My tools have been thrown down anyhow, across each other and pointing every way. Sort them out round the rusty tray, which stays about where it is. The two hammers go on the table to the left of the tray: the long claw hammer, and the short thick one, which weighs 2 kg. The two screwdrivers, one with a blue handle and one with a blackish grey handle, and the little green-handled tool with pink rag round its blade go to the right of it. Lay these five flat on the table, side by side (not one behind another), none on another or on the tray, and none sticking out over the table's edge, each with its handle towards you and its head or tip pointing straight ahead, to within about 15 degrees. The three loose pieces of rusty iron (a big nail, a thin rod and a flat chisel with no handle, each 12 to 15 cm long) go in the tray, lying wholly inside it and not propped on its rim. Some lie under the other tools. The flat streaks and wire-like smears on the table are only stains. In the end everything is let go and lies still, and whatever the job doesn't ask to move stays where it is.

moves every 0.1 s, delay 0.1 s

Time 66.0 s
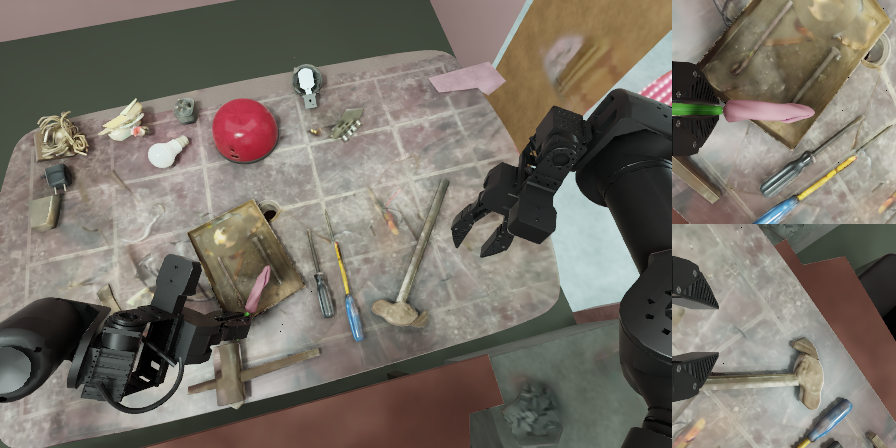C570 R565664298487594470408500540042e579586250 L460671265529594519591480463010e369596211

L527502511498491497490e517517512
L536501511498491496490
L522501506498494498490
L522501506498494498490
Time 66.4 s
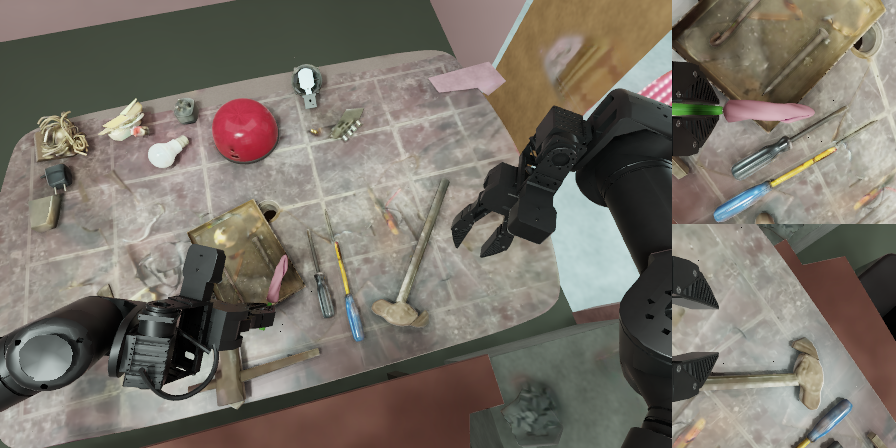C570 R565664298487594470408500540042e579586250 L471671269530593520593476473010e376601216

L529501512498491498490
L536501511497491497490
L521502506498495498490
L520502507498494498490e517513506
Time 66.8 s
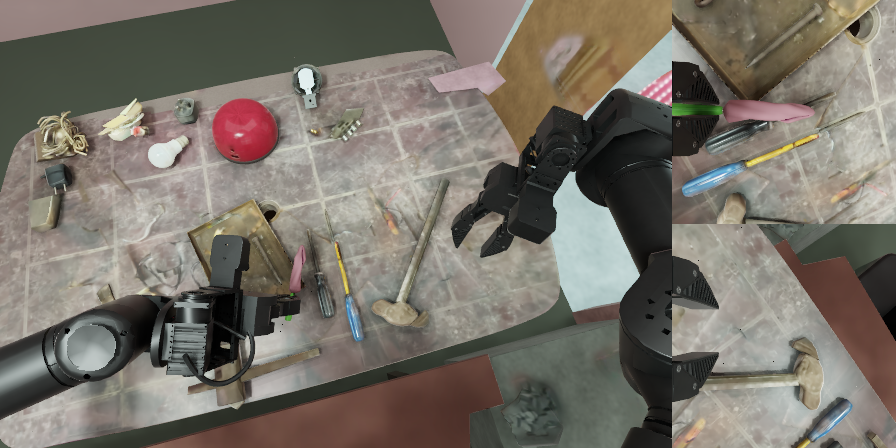C570 R565664298487594470408500540042e579586250 L482671274530593521595473484010e384604222

L528501512498491497490e524517508
L537501510497491496490
L522502506498494498490
L521501507498494498490
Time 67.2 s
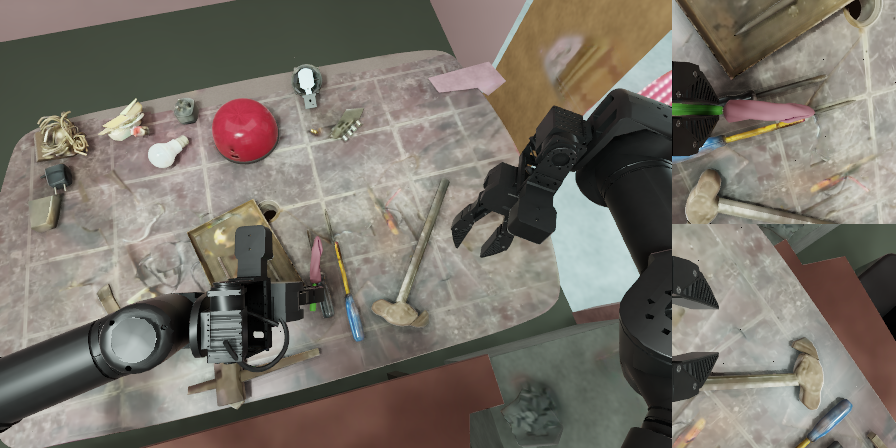C570 R565664298487594470408500540042e579586250 L492671278531592522595469495010e393609225

L528501512497491497490
L536501511497491496490
L521502506498494498490
L520503507498494498490
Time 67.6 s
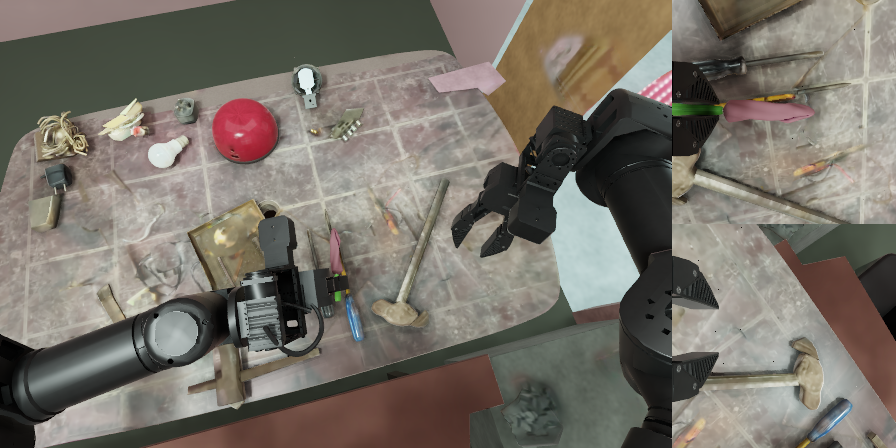C570 R565664298487594470408500540042e579586250 L503671283532592523594466506010e403611228

L527503512498491497490
L534504511498490496490
L524515508499493497490e526514498
L514522504499496499490
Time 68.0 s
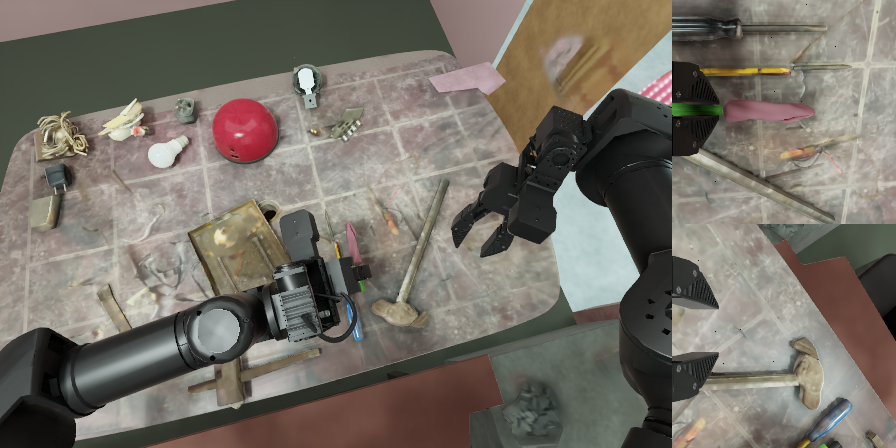C570 R565664298487594470408500540042e579586250 L514672287533591526591462518010e413614229

L508524501498497499490
L506514500
L501513499
L501512500
